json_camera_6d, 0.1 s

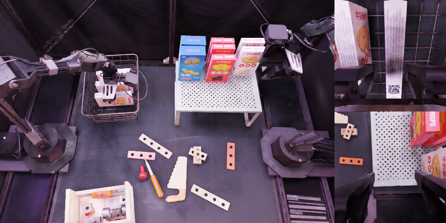R 303 -136 769, -51 38 77, 1 -90 44, 56. L -237 -66 1026, -2 45 89, 7 89 -45, 39. Camera 957, 1 -44 -90
{"right": {"position": [0.303, -0.136, 0.769], "rotation": [-0.859, -0.230, -0.457, 0.007, -0.898, 0.440], "gripper": 0.056}, "left": {"position": [-0.237, -0.066, 1.026], "rotation": [0.997, -0.057, 0.050, 0.074, 0.890, -0.449], "gripper": 0.039}}

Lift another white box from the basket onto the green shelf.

{"right": {"position": [0.301, -0.128, 0.765], "rotation": [-0.834, -0.249, -0.493, 0.008, -0.898, 0.441], "gripper": 0.057}, "left": {"position": [-0.239, -0.065, 1.027], "rotation": [0.997, -0.058, 0.052, 0.075, 0.890, -0.450], "gripper": 0.040}}
